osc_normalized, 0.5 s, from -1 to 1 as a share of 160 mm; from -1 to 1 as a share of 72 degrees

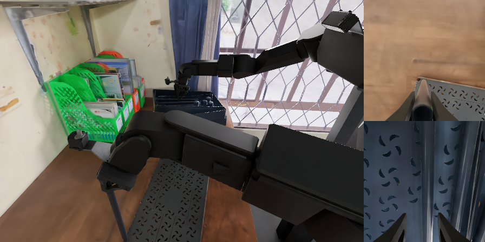R 578 -433 147, 25 12 -96, 39 -92 -1, 33. L 645 349 320, 54 2 -84, 5 -100 1, 17. Camera 462 603 663, 8 -83 -55, -100 -9 0

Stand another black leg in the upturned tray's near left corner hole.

[0.003, -0.006, -0.102, -0.011, 0.010, 0.005, 0.33, 0.001, 0.035, -0.037, 0.000, 0.000, 0.000, 1.00]
